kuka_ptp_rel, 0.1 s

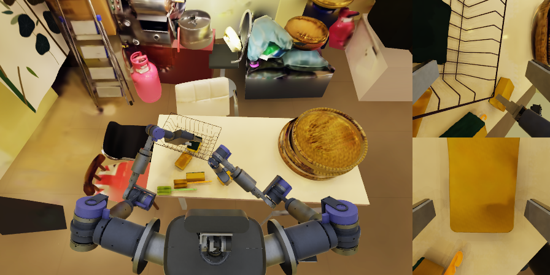R joints 137 -99 -123 -72 5 118 102, 396 -67 49, 14 -21 -97, -81 -59 1, 90. L joints 50 92 -83 -79 -40 86 -29, 579 108 141, 15 -70 -69, -13 -71 69, 90. Camera -126 22 1391, 51 1 -86, 1 -100 0

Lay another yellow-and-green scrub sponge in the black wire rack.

R: PTP_REL {A1 -0.06, A2 0.05, A3 -0.07, A4 0.23, A5 -0.01, A6 -0.39, A7 -0.03}
R: GRIP(83.8)
L: PTP_REL {A1 3.56, A2 1.25, A3 -4.07, A4 -2.23, A5 -4.45, A6 -2.28, A7 1.57}
L: GRIP(90.0)
